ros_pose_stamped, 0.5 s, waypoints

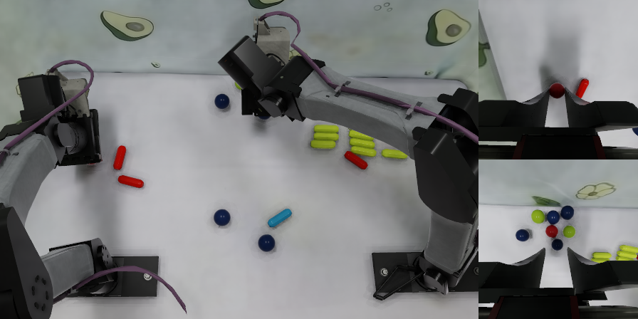R 336 -5 66, 59 0 -81, 0 -100 0, 49. L 241 353 28, 40 3 -91, 8 -100 0, 33. Camera -52 54 819, 33 -1 -94, -1 -100 0
right_pose: {position: {x: 0.3363, y: -0.0054, z: 0.0656}, orientation: {x: -0.952, y: 0.002, z: -0.307, w: 0.000}}
right_gripper: {position: 0.0485}
left_pose: {position: {x: 0.2409, y: 0.3531, z: 0.0277}, orientation: {x: -0.978, y: -0.039, z: -0.206, w: 0.008}}
left_gripper: {position: 0.0330}

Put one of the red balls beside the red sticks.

right_pose: {position: {x: 0.3353, y: -0.0040, z: 0.0658}, orientation: {x: -0.952, y: -0.001, z: -0.305, w: 0.001}}
right_gripper: {position: 0.0483}
left_pose: {position: {x: 0.2415, y: 0.3537, z: 0.0295}, orientation: {x: -0.977, y: -0.041, z: -0.209, w: 0.013}}
left_gripper: {position: 0.0000}
